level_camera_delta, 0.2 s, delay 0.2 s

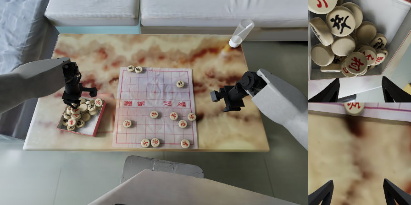R 335 683 268, -14 99 -5, -9 4 100, 67. L -388 705 283, -22 92 -32, 11 -31 -95, 56. Base. Head 8 68. Camera 822, 0 93 38, 100 0 0

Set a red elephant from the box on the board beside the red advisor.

R500500500500500500501 L488505503500496501499 B500500500
